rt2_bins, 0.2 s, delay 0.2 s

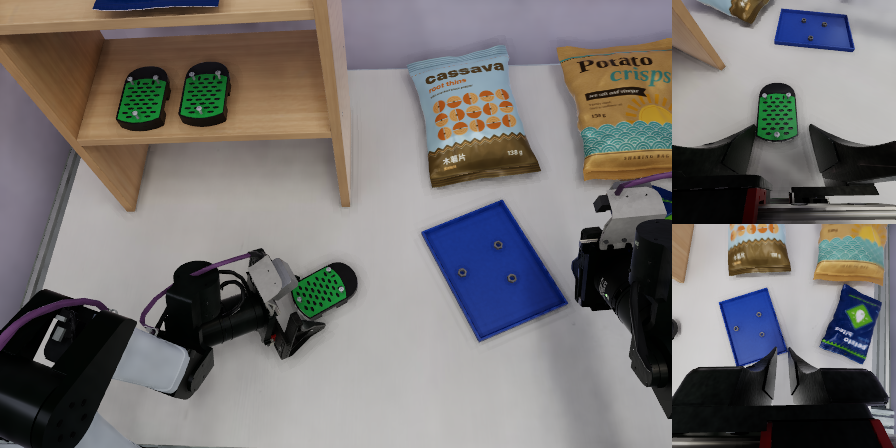R 293 -276 140, 80 8 -59, 10 -100 0, 17. L 278 111 27, 46 -81 -35, -86 -51 3, 83. Camera -14 -12 852, 46 9 -88, 4 -100 -8

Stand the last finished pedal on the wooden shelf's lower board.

0 128 128 128 128 128 128 209 128 128 124 128 127 128 12
